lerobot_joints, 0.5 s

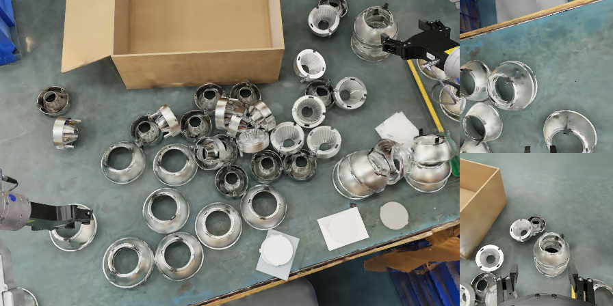R joints 26 56 -6 -101 60 62 -2, 567 -353 181, 80 17 -58, 23 -97 2, 69. L joints -114 75 123 -104 20 -60 -44, 347 284 75, 0 -35 -94, -1 94 -35, 27. Camera 174 32 874, 30 -5 -95, -16 -99 0
{"right_j1.pos": 26.3, "right_j2.pos": 55.6, "right_j3.pos": -5.6, "right_j4.pos": -100.9, "right_j5.pos": 60.3, "right_j6.pos": 61.6, "right_j7.pos": -2.2, "right_grip.pos": 100, "left_j1.pos": -114.3, "left_j2.pos": 74.7, "left_j3.pos": 122.8, "left_j4.pos": -104.0, "left_j5.pos": 20.2, "left_j6.pos": -59.7, "left_j7.pos": -44.4, "left_grip.pos": 39}

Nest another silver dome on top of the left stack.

{"right_j1.pos": 26.3, "right_j2.pos": 55.6, "right_j3.pos": -5.6, "right_j4.pos": -100.9, "right_j5.pos": 60.3, "right_j6.pos": 61.6, "right_j7.pos": -2.2, "right_grip.pos": 100, "left_j1.pos": -112.5, "left_j2.pos": 74.0, "left_j3.pos": 122.3, "left_j4.pos": -101.5, "left_j5.pos": 23.5, "left_j6.pos": -60.8, "left_j7.pos": -41.0, "left_grip.pos": 41}
